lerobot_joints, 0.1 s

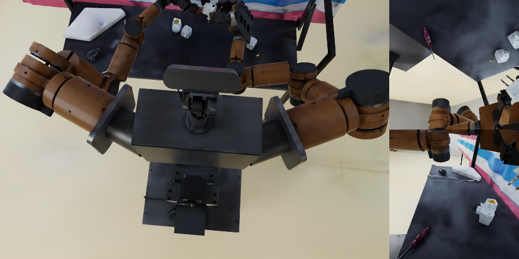R joints 146 -99 5 62 -31 -100 -23, 517 -30 247, 19 89 -40, -76 40 52, 37, tips -94 -73 149, -104 -124 151, -69 -129 147, -37 -90 43, -19 -109 36. L joints -103 -99 -101 85 -74 -22 -154, 538 31 252, -43 -80 -42, 85 -21 -48, 64, tips -95 71 151, -113 138 155, -88 156 152, -36 90 44, -19 110 34. Camera -296 -2 1281, 27 1 -96, 8 -100 1
{"right_j1.pos": 145.5, "right_j2.pos": -99.0, "right_j3.pos": 5.5, "right_j4.pos": 62.2, "right_j5.pos": -30.8, "right_j6.pos": -99.6, "right_j7.pos": -23.5, "right_grip.pos": 25, "right_thumb_x.pos": -94.5, "right_thumb_y.pos": -73.5, "right_thumb_z.pos": 149.3, "right_index_x.pos": -103.7, "right_index_y.pos": -124.4, "right_index_z.pos": 150.8, "right_middle_x.pos": -69.5, "right_middle_y.pos": -128.5, "right_middle_z.pos": 146.6, "right_ring_x.pos": -37.0, "right_ring_y.pos": -90.2, "right_ring_z.pos": 43.1, "right_little_x.pos": -18.9, "right_little_y.pos": -109.1, "right_little_z.pos": 35.5, "left_j1.pos": -103.3, "left_j2.pos": -98.7, "left_j3.pos": -100.5, "left_j4.pos": 84.7, "left_j5.pos": -73.9, "left_j6.pos": -22.3, "left_j7.pos": -153.8, "left_grip.pos": 42, "left_thumb_x.pos": -94.6, "left_thumb_y.pos": 71.5, "left_thumb_z.pos": 151.1, "left_index_x.pos": -112.8, "left_index_y.pos": 137.9, "left_index_z.pos": 154.9, "left_middle_x.pos": -88.5, "left_middle_y.pos": 156.1, "left_middle_z.pos": 152.2, "left_ring_x.pos": -36.4, "left_ring_y.pos": 90.3, "left_ring_z.pos": 43.8, "left_little_x.pos": -18.7, "left_little_y.pos": 109.5, "left_little_z.pos": 34.5}

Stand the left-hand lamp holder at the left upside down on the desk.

{"right_j1.pos": 145.5, "right_j2.pos": -98.7, "right_j3.pos": 5.7, "right_j4.pos": 63.1, "right_j5.pos": -31.0, "right_j6.pos": -100.0, "right_j7.pos": -23.9, "right_grip.pos": 24, "right_thumb_x.pos": -94.5, "right_thumb_y.pos": -73.2, "right_thumb_z.pos": 149.5, "right_index_x.pos": -103.6, "right_index_y.pos": -124.3, "right_index_z.pos": 150.9, "right_middle_x.pos": -69.5, "right_middle_y.pos": -128.6, "right_middle_z.pos": 146.6, "right_ring_x.pos": -37.1, "right_ring_y.pos": -90.2, "right_ring_z.pos": 43.0, "right_little_x.pos": -19.2, "right_little_y.pos": -109.3, "right_little_z.pos": 34.9, "left_j1.pos": -103.5, "left_j2.pos": -99.2, "left_j3.pos": -102.1, "left_j4.pos": 85.7, "left_j5.pos": -71.7, "left_j6.pos": -23.9, "left_j7.pos": -155.6, "left_grip.pos": 42, "left_thumb_x.pos": -94.6, "left_thumb_y.pos": 71.6, "left_thumb_z.pos": 151.0, "left_index_x.pos": -113.4, "left_index_y.pos": 138.7, "left_index_z.pos": 155.1, "left_middle_x.pos": -88.4, "left_middle_y.pos": 156.0, "left_middle_z.pos": 152.2, "left_ring_x.pos": -36.6, "left_ring_y.pos": 90.5, "left_ring_z.pos": 43.3, "left_little_x.pos": -18.9, "left_little_y.pos": 109.6, "left_little_z.pos": 34.1}
